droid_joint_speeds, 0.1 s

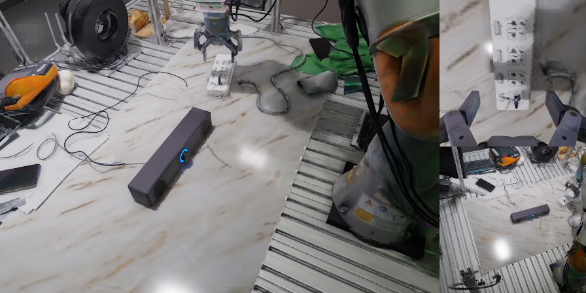R joints -19 44 -11 -78 9 59 41, 557 -271 88, 1 -1 -100, -95 -32 0, 87. Camera 118 495 654, 34 -57 -74, -88 -47 -5

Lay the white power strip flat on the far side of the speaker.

[-0.09, 0.17, 0.03, 0.08, 0.00, -0.10, -0.05, 0.00]
